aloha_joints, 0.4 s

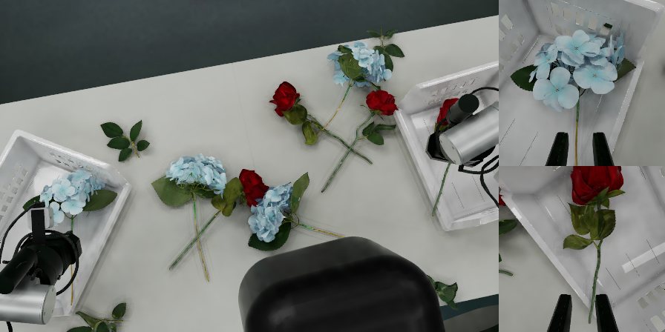R joints -28 -64 17 -84 -50 74 -47, 350 -475 145, 11 -21 -97, -48 -87 13, 21. L joints -10 67 -19 -94 55 28 79, 369 409 129, 56 -10 -82, -16 -99 1, 21. Camera 138 42 1158, 28 -7 -96, -24 -97 0
[-0.180, 1.170, -0.338, -1.633, 0.953, 0.497, 1.372, 0.25, -0.483, -1.118, 0.304, -1.465, -0.868, 1.289, -0.813, 0.24]

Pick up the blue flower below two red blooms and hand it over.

[-0.200, 1.017, -0.171, -2.093, 0.517, 1.179, 0.728, 0.25, -0.090, -1.163, 0.172, -1.760, -1.147, 0.866, -1.304, 0.25]
